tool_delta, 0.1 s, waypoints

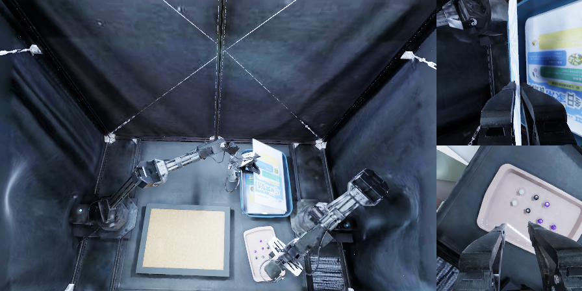R 260 1107 23, -24 95 -19, -63 0 78, 26. L 201 1025 378, 73 59 -35, -62 78 3, 1. Camera 1238, 3 90 44, 100 -3 0

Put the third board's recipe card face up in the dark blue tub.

R501500499500499501501 L497500500503501498499
